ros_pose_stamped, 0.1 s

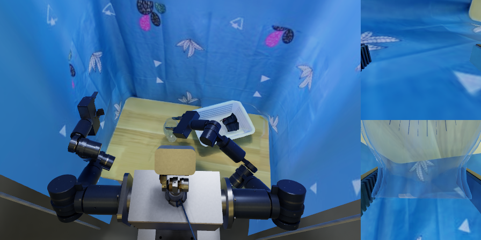R 482 55 190, 37 73 -57, -89 45 0, 68. L 465 405 406, 93 3 -37, -37 1 -93, 92. Camera -171 -23 1284, 53 2 -85, 3 -100 -1
right_pose: {position: {x: 0.4819, y: 0.0555, z: 0.1903}, orientation: {x: -0.462, y: 0.757, z: 0.243, w: 0.394}}
right_gripper: {position: 0.0680}
left_pose: {position: {x: 0.4648, y: 0.4047, z: 0.4063}, orientation: {x: -0.588, y: 0.584, z: -0.385, w: 0.407}}
left_gripper: {position: 0.0920}

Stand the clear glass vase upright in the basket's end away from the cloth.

right_pose: {position: {x: 0.4816, y: 0.0555, z: 0.1902}, orientation: {x: -0.463, y: 0.756, z: 0.242, w: 0.394}}
right_gripper: {position: 0.0269}
left_pose: {position: {x: 0.4657, y: 0.4077, z: 0.4048}, orientation: {x: -0.588, y: 0.583, z: -0.386, w: 0.407}}
left_gripper: {position: 0.0909}
